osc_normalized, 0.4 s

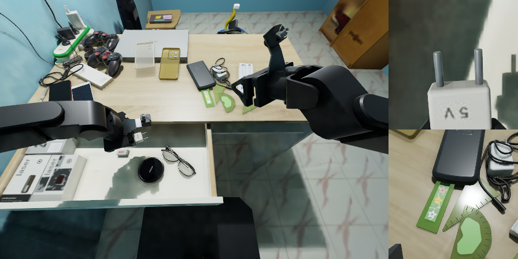R 519 -110 153, 71 41 -57, 50 -87 0, 70. L 429 229 -9, 19 -13 -97, -95 -29 -14, 33. Base. Camera 220 26 423, 50 0 -87, 1 -100 0

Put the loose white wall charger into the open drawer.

[0.000, 0.000, 0.000, 0.000, 0.000, 0.000, -0.44, 0.021, -0.011, -0.293, -0.012, 0.009, 0.015, 0.71, 0.000, 0.000, 0.000]
